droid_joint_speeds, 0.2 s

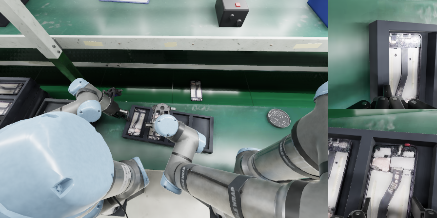R joints -21 -98 -140 -14 76 65, 340 71 43, 32 19 -93, 6 -98 -18, 58. L joints -57 -90 -135 -62 71 42, 371 245 50, -5 -42 -91, -11 -90 42, 0. Camera 80 -2 762, 45 6 -89, 6 -100 -3

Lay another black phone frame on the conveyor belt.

[0.04, -0.12, -0.36, 1.15, -0.12, 0.51, 0.34, 0.00, 0.00, 0.00, 0.00, 0.00, 0.00, 1.00]
